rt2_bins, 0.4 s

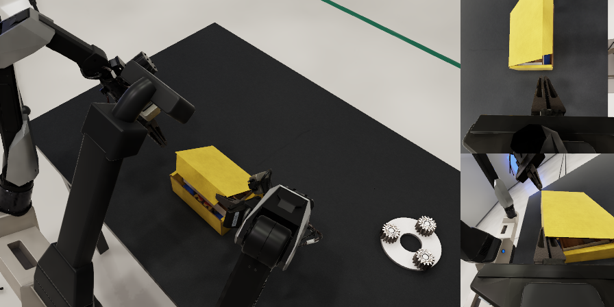R 284 -76 125, -8 99 -15, 88 0 -48, 2. L 285 132 147, 15 -66 -74, -98 -1 -19, 0. Camera -106 -516 964, 45 47 -76, 72 -69 0

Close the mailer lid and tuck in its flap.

0 127 128 120 127 87 128 255 128 128 128 128 128 128 255
